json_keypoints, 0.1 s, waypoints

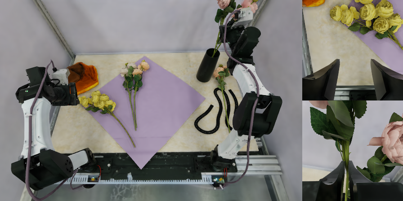R 565 -343 356, 98 17 13, 16 -99 4, 5. L 264 380 198, 56 0 -83, 0 -100 1, 56. Camera -112 -20 851, 49 3 -87, 0 -100 -3
{"right": {"points": [447.7, -362.4, 340.1, 562.9, -330.0, 355.6, 567.0, -355.1, 356.6]}, "left": {"points": [197.1, 380.8, 297.6, 264.2, 342.4, 198.2, 263.9, 418.5, 197.8]}}

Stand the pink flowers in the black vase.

{"right": {"points": [445.9, -351.4, 278.6, 562.6, -327.2, 295.8, 564.8, -347.0, 297.2]}, "left": {"points": [197.6, 380.8, 297.4, 264.3, 343.1, 197.8, 263.8, 418.0, 197.2]}}
